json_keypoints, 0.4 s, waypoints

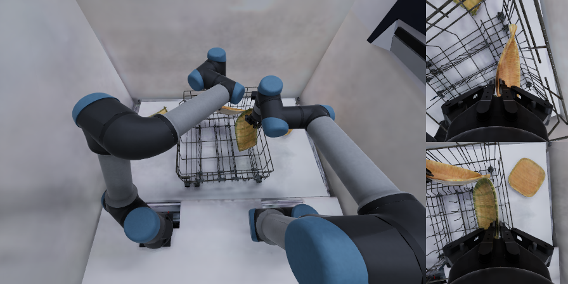R 417 -176 255, 17 -7 -98, -13 -99 5, 8. L 572 -2 225, -4 -5 -100, 91 -42 -1, 9. Camera -93 39 934, 53 -1 -85, -2 -100 -1
{"right": {"points": [395.8, -168.3, 373.0, 418.3, -162.6, 254.4, 414.8, -190.4, 255.7]}, "left": {"points": [577.0, 4.2, 345.1, 585.6, -8.1, 225.2, 559.2, 4.1, 225.5]}}

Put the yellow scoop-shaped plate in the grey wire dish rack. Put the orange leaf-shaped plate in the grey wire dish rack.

{"right": {"points": [396.2, -161.7, 356.3, 416.9, -161.0, 237.7, 414.4, -181.1, 238.9]}, "left": {"points": [582.1, 18.6, 327.1, 589.3, 7.9, 207.4, 570.1, 14.4, 207.4]}}
